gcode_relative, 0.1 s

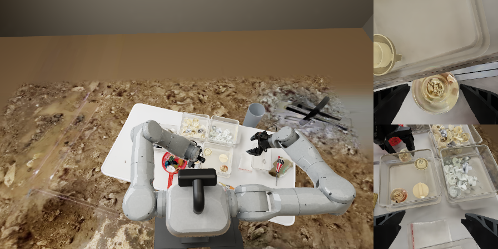R 360 -333 216, 24 52 -82, 90 -43 0, 78. L 355 -24 25, 16 -20 -97, -85 47 -24, 67. Camera -121 20 1302, 50 1 -86, -1 -100 -2

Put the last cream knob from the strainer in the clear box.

T1 G91 G1 X0.0 Y0.0 Z0.0 A0.0 B0.0 C0.0 S78.8
T2 G91 G1 X-0.1 Y-0.5 Z-0.2 A0.0 B0.0 C0.0 S59.7
